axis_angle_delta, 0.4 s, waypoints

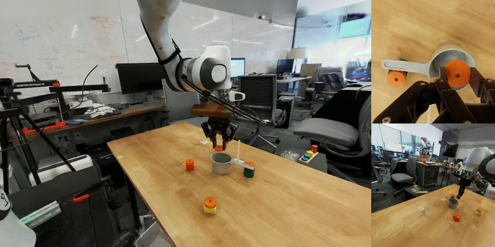R 608 45 124, 2 -2 -100, -42 91 -2, 36. Camera 205 -357 403, 51 80 -31, 83 -55 -6

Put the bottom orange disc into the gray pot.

position: 1.9 0.9 -1.2; rotation: 0.44 0.83 -0.34 1.9; gripper: 0.0
